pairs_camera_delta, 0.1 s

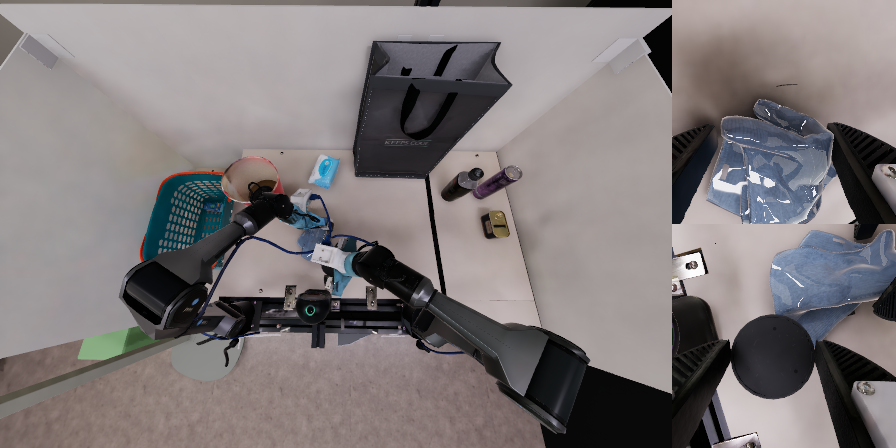R -11 126 592, -38 20 90, 29 -90 32, 73. L -73 11 684, 35 24 91, 92 9 -38, 93. Camera 690, 0 -28 -96

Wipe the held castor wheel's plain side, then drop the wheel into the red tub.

R: position x=-20 y=-26 z=-40 rotation rx=+0.1 ry=-5.2 rz=+6.1 grip=-18 | L: position x=-8 y=-10 z=-25 rotation rx=+1.5 ry=+0.3 rz=-0.5 grip=+1
